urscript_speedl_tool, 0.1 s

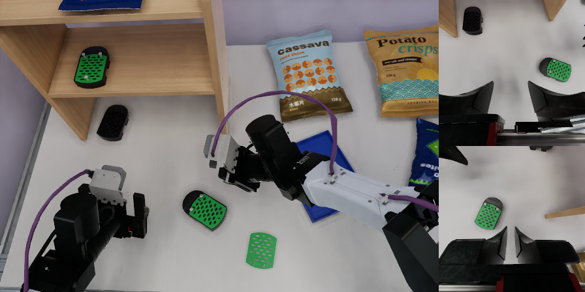R -43 768 322, -77 59 23, 21 -10 97, 17. L -263 765 256, 17 57 80, 98 0 -21, 82. Camera 852, -7 88 46, 100 8 0

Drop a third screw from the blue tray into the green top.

speedl(in_tool([-0.086, 0.065, -0.052, 0.33, -0.59, -0.30]), a=5) # right
rq_move(209) # right
speedl(in_tool([0.000, 0.000, 0.000, 0.00, 0.00, 0.00]), a=5) # left
rq_move(17) # left
